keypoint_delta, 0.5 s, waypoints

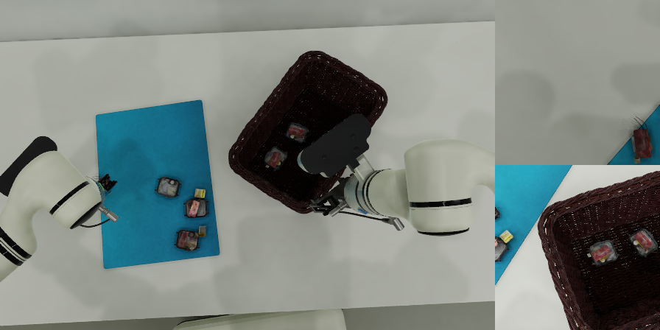R 140 751 157, -15 97 21, 80 0 59, 51. L -278 843 166, -20 97 17, 63 0 78, 33. Camera 912, 0 96 26, 100 0 0

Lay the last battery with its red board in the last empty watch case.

R575484519507500516512501493 L519520515490500500498499484
